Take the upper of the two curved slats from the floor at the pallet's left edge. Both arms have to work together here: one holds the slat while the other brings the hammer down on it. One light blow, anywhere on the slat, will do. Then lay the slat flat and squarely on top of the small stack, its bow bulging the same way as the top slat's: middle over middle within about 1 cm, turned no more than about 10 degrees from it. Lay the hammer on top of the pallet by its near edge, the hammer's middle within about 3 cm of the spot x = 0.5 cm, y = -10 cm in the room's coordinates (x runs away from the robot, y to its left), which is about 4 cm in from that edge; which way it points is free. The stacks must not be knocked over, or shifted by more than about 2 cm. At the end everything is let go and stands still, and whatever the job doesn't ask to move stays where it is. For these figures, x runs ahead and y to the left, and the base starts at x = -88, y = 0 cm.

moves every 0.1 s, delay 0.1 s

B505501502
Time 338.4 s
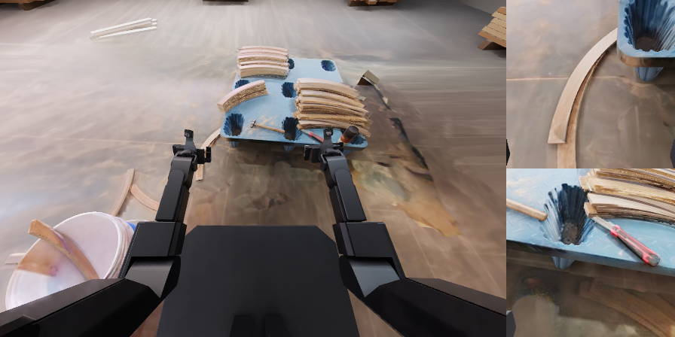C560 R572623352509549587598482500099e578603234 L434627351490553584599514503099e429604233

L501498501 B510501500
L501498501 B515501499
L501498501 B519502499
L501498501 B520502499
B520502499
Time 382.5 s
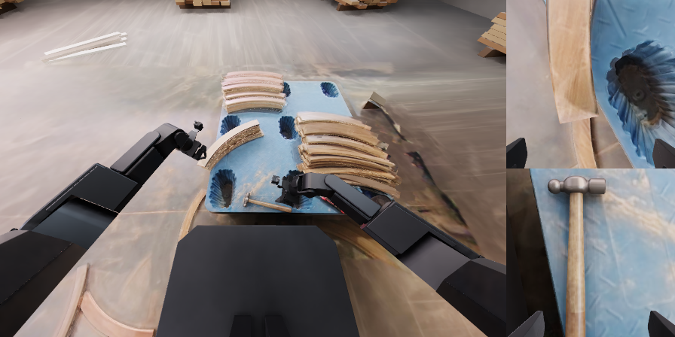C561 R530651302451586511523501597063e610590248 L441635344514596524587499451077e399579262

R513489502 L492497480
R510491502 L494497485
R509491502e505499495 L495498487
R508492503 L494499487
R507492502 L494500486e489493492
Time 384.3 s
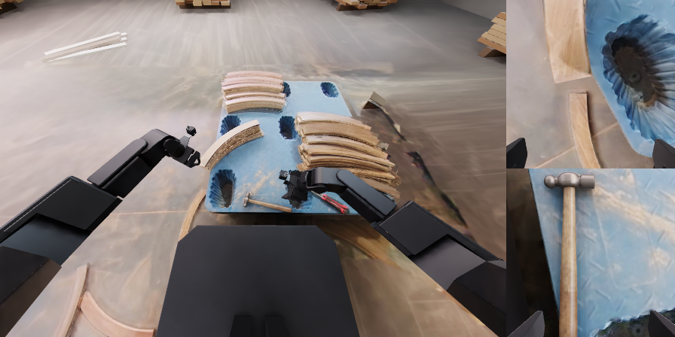C561 R536644304451586512523500597063e614587247 L437631334514596524588499452077e392576254

R501501498 L499502498
R500501498 L499502498
R500501498 L499502498
R500502498 L499502498
R500501498 L499502498
L499501498
R500501498
R500502498
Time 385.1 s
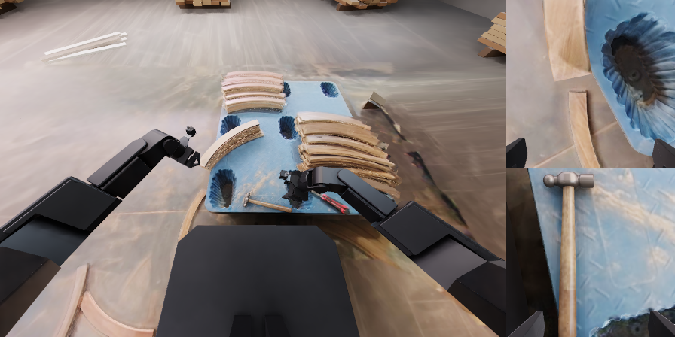C561 R536644304451586512523499597063e614587247 L437632334514596524588499452077e392576254

R500502498
R501502499
R501502498
R501502499
R501502499
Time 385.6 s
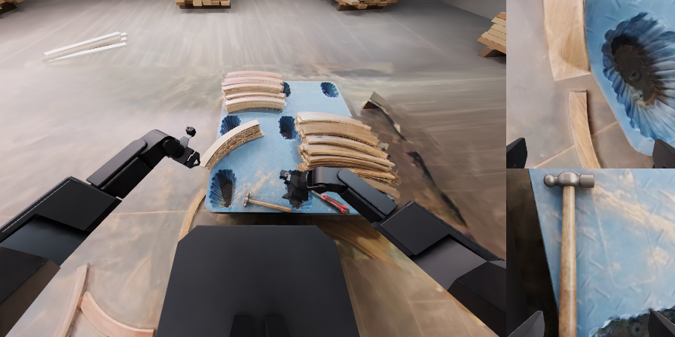C561 R536644304451586512523500597064e614587247 L437632334514596524588499452077e392576254

R500502499
R500502499
R500502499
R500502499
R500502499
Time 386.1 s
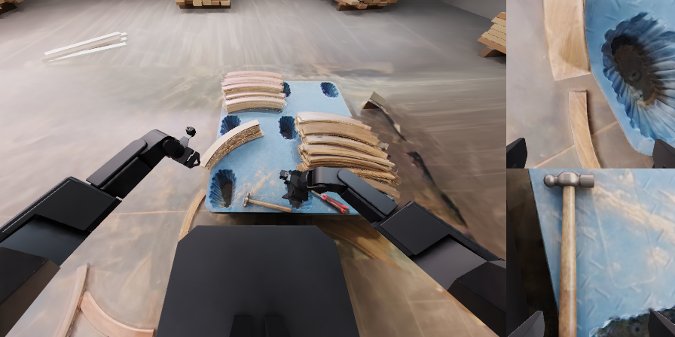C561 R536644304451586512523500597064e614587247 L437632333514596524588499452077e392576254

R501502499
R501502499
R501502499
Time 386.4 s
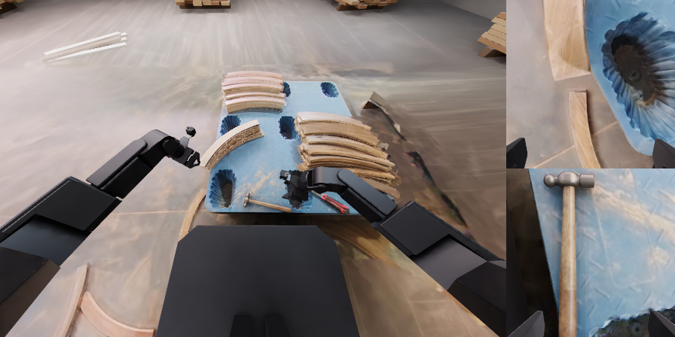C561 R536644304451586512523500597064e614587247 L437632333514596524588499452077e392576254

R501502499
R501502499
done
